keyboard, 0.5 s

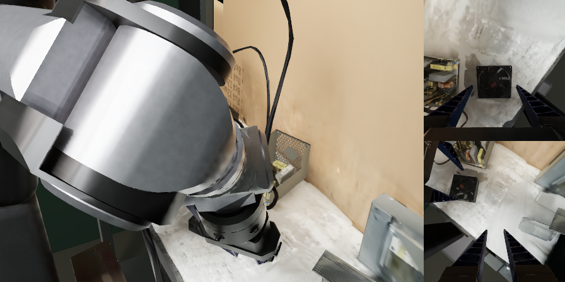R 59 609 543, 19 88 43, 91 0 -41, 38. L 13 662 721, 22 97 -15, -55 0 -83, 102. Camera 716, 0 57 82, 100 0 0

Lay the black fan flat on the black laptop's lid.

L> d1 f33 s1
